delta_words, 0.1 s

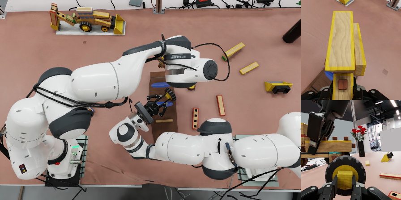R 63 919 316, 80 -4 60, 60 16 -79, 28. L 89 853 443, -30 85 45, 80 -4 60, 32. Camera 1057, -2 95 31, 100 3 0

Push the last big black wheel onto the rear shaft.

R tipaway 0 close 28 L left 1 down 1 tipnear 1 close 32
